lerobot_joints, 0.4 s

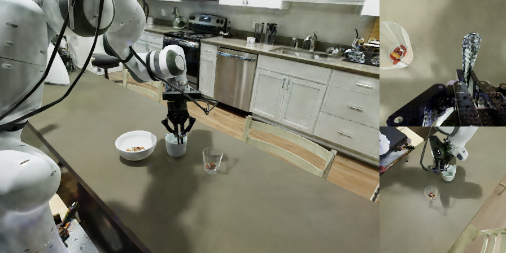R joints 17 23 -1 -108 -18 108 -30, 526 74 112, -27 -41 -87, -83 56 0, 9. Camera -9 -496 609, 63 61 -49, 71 -71 2
{"j1.pos": 17.3, "j2.pos": 22.8, "j3.pos": -1.3, "j4.pos": -107.6, "j5.pos": -18.4, "j6.pos": 107.6, "j7.pos": -30.3, "grip.pos": 11}

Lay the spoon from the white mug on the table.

{"j1.pos": 10.9, "j2.pos": 2.8, "j3.pos": -2.3, "j4.pos": -124.1, "j5.pos": -13.0, "j6.pos": 116.2, "j7.pos": -47.3, "grip.pos": 0}
